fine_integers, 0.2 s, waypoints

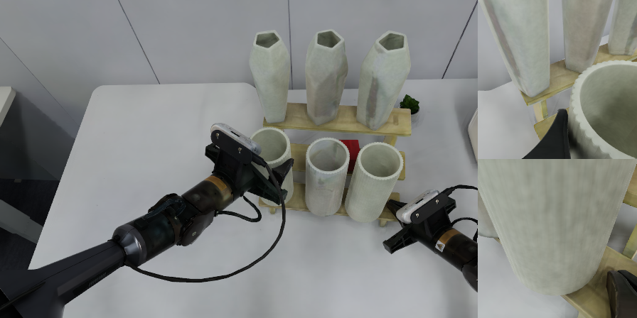R 344 -190 65, 71 51 -49, 60 -80 2, 0. L 362 59 257, 75 -52 -41, -57 -82 0, 76. Camera 5 -2 862, 49 17 -86, 8 -99 -14
34425,-19048,6545,-23460,-7909,-13878,0,36189,5917,25652,22802,-7144,14815,7612

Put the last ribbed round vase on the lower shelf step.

33118,-19876,3998,-24334,-7818,-12648,0,35758,6225,22840,22996,-7144,14504,3495
